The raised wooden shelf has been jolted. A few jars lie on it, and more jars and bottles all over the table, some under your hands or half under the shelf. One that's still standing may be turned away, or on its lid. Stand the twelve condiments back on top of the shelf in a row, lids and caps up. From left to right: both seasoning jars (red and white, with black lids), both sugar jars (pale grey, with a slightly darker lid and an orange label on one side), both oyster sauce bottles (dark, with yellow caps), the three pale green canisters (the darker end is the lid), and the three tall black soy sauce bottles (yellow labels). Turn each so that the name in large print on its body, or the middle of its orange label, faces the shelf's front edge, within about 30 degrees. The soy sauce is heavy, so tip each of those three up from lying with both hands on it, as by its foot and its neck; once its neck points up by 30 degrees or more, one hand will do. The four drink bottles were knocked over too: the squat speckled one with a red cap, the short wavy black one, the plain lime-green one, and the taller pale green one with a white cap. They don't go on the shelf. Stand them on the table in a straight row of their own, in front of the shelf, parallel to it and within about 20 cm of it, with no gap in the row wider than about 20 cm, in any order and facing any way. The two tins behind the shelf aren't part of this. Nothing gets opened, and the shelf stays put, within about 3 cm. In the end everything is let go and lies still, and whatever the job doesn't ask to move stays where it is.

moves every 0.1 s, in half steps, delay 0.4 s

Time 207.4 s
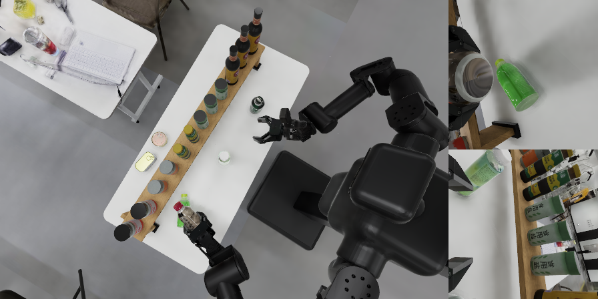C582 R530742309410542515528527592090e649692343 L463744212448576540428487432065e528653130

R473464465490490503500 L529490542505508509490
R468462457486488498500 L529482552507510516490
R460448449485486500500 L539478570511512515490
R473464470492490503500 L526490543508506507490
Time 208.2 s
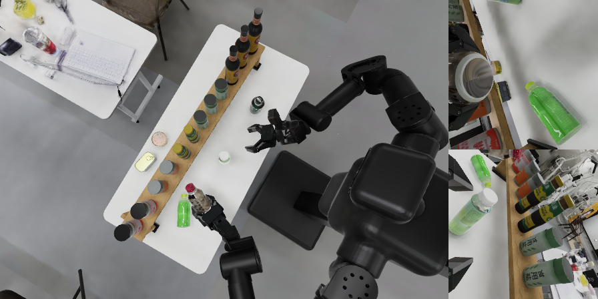C582 R519730294411545495516542589090e640693344 L472736231440560553424478438065e525656133

R473466470490492503500 L527488541507506509490e493524512
R470466458487488499500 L530482553509510515490e491530518
R461450452487486501500 L540480566509512515490
R474466472491492501500 L527488541505506509490
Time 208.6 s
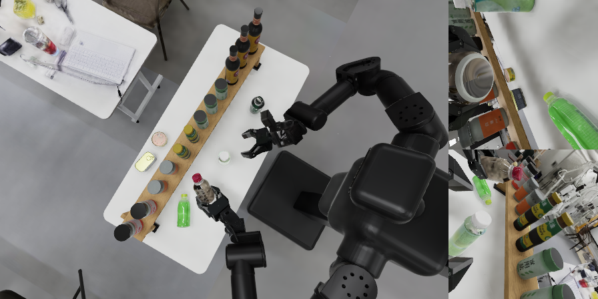C582 R513723286412544484509550586090e634694343 L477732241437551559423473442065e522658137

R473464470490492503500 L524486542507508509490
R470462458487486499500 L528480554509510516490
R471462465488488502500 L528486548506508511490
R473474476492494503500 L520494530504504506490
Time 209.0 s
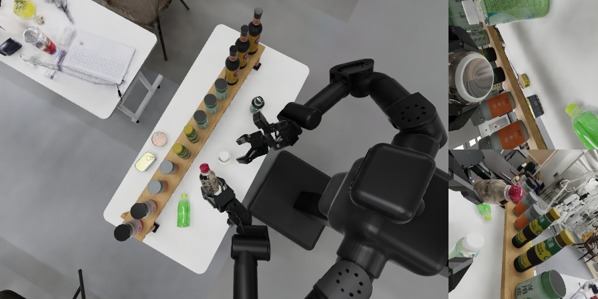C582 R508717279414544474504557582090e627695342 L482728251436541565423468444065e520663141

R474488474496494500500 L513494522502504505490
R466500473 L511498515
R458510475 L505500504
R461516474e465518469
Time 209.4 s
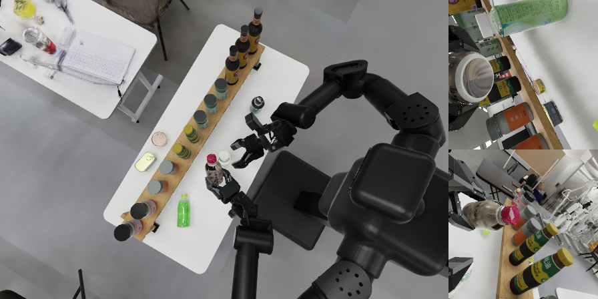C582 R502711273416541465498563578090e620695341 L486724260436533570424463447065e517666145

R467514476e471516471
R471510482
R479508487
R484506487
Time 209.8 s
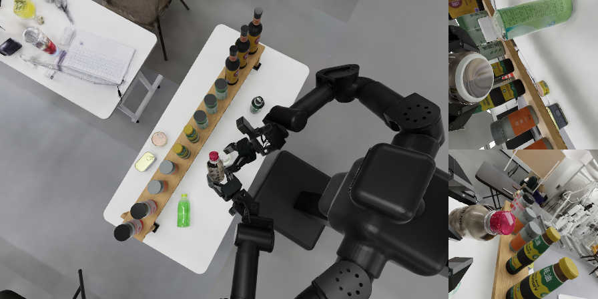C582 R495712268417541463497563577090e613696337 L487724262437531571423462448065e516667146

R486506488
R487504488
R489502489
R489504489
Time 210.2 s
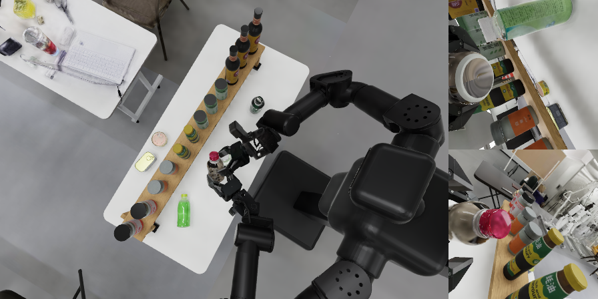C582 R490714266417541463497564577090e608698333 L487724262437531571423462448065e516667146

R489504489
R491502490
R494498493497500501460
R498498495497500501460
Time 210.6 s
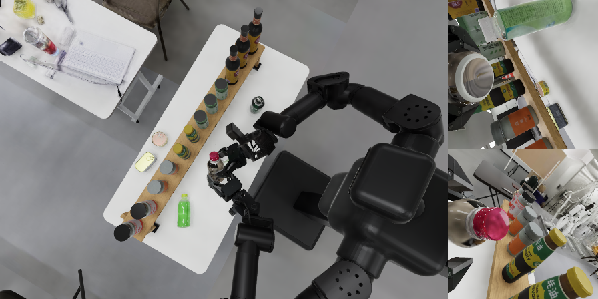C582 R487716265417541463497564577090e606698332 L487724262437531571423462448065e516667146

R500498496500500500463
R500500496500500500478
R500500496500500500478
R500500496500498500478
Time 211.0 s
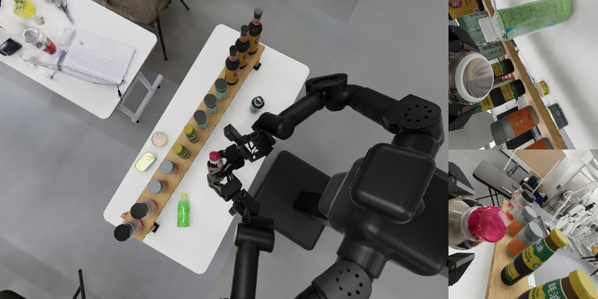C582 R486716264417541463497564577073e605698331 L487724262437531571423462448065e516667146

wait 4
R500500500 L500498500500500500524
R500500500500502500490 L500498500500500500524
R497496501 L499500497500500500519
R497494501 L500504496498500499506
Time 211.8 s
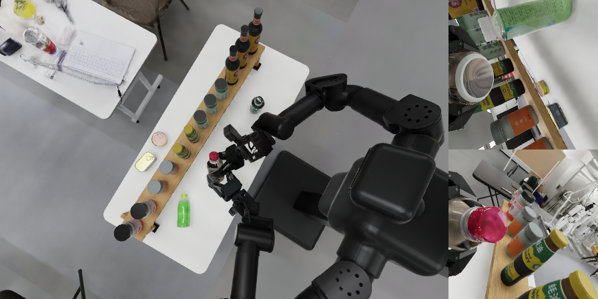C582 R486716264417541463497564577065e605699330 L487724262436531571424462448065e516667146

R499494504 L502502490
R499494504 L506500485
R499496504 L519494469
R499498504 L532490457
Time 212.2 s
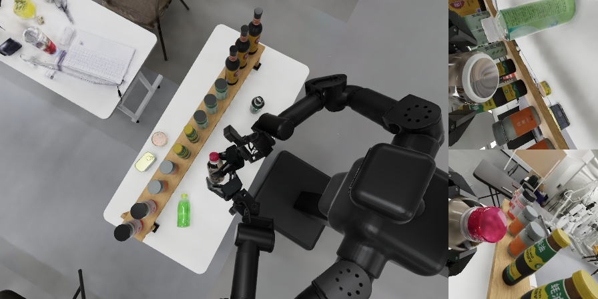C582 R486717263417541463497564577065e604699330 L487723263437530571423463448088e517667146

L539488447499496497500
L542486444
R510504502 L534488447504492491500
R521508502502502501490 L523490453507486483500
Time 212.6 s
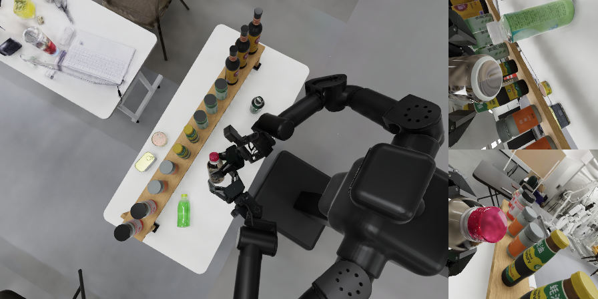C582 R486716263417541463497564577065e605699330 L490721259437530572423463448088e518665143

R545518505504504500490 L511494461509482478500
R566524503 L503494467512482477500
R554524500501502498490 L499498476508486486500
R552526504503504499490 L497502480505486487500
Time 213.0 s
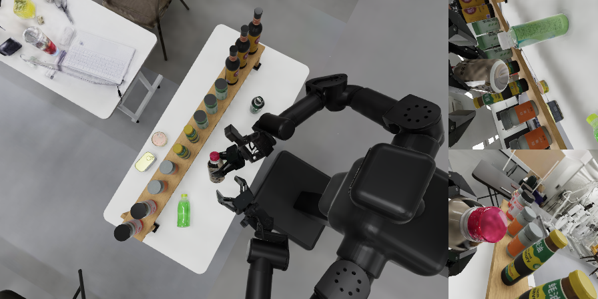C582 R487716264416540464497564577065e606699331 L498717250435531570424468444088e524660135

R564526506504504500490 L497506480507484483500
R572532508505504498490 L494504478509484484500
R567536516510502497490 L489510478509482484500
R560540526512500496490 L486516477509478484500
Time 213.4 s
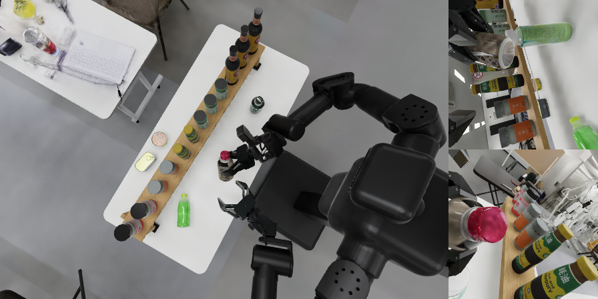C582 R496719265415541467499562579065e615701333 L499715245432534565427483434088e528658131

R551536529512502496490 L486520481507480488500
R542538536517500496490e540490514 L483524483506480490500
R537542543522496494490 L481528484507478488500
R530540549522498494490 L481528484505480487500
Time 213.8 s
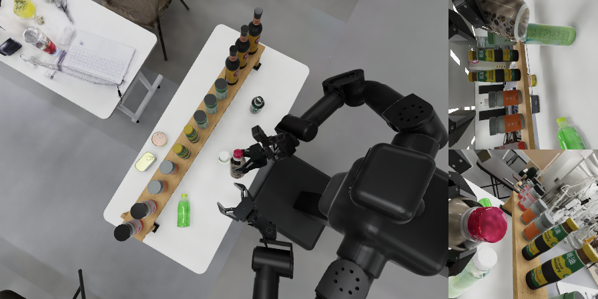C582 R509724269414542472501557582065e626701336 L497715241429537559435497424088e528658131

R527536550524498494490 L481526484504480489500
R527540552526496495490 L479526483506476490500
R524540553526496495490 L482526486507478488500
R514542555523498496490 L483528484507480488500
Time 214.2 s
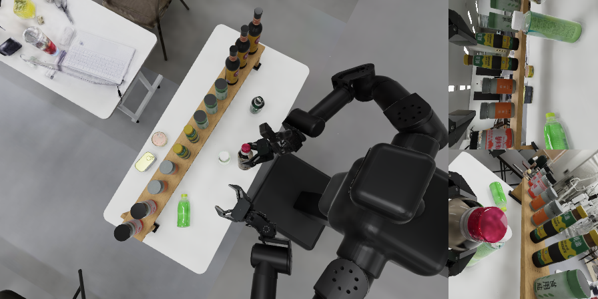C582 R517732277415548478502545589065e634698340 L493718239424540551447507416088e526660133

R507542559522498500490 L479526483507478488500
R504542555522498500490 L481524484506478490500
R495544556519500501490 L480522485506480490500
R486544557517500505490 L480526485507478488500
